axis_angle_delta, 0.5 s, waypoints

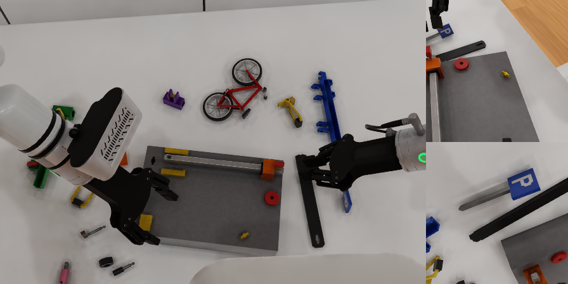R 334 -136 105, 16 74 -65, -87 42 26, 19. L 283 91 105, -27 -53 -80, -90 43 2, 62. Camera 87 33 753, 42 -4 -91, -10 -100 0

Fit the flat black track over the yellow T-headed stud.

right position: -0.4 -0.7 -0.5; rotation: -0.55 0.64 -0.54 17.0; gripper: 2.9
left position: -0.2 1.8 0.0; rotation: -0.78 -0.09 -0.62 4.5
